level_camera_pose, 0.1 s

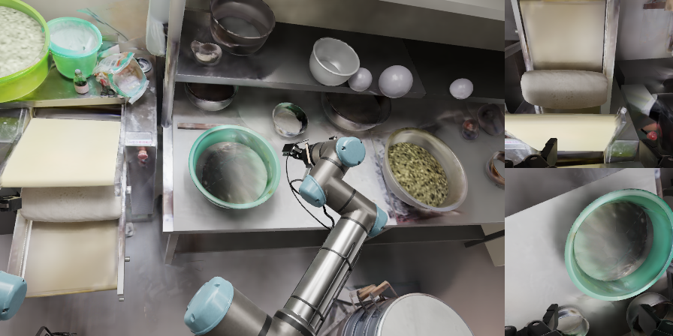R 402 927 567, -10 90 41, -95 -21 24, 88. L -407 928 327, -6 88 47, -99 0 -13, 87. Camera 1341, 23 85 47, 96 -26 0
R601732392490590541405479524088 L398732332494588547401500487087

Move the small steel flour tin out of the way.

R614741415491592539416472547088
